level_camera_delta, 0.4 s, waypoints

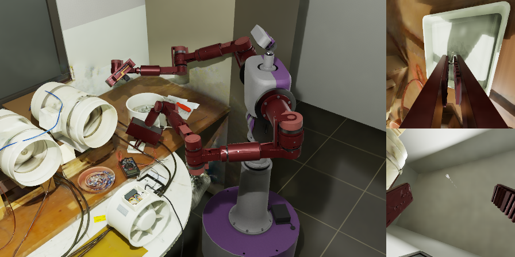R -335 839 1720, 29 -53 -80, 69 -46 56, 92. L -289 1211 1612, -43 89 15, 90 44 -5, 5. Camera 1235, 0 56 83, 100 0 0

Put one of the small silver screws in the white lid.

R501499500500500500500 L500500500501499500523
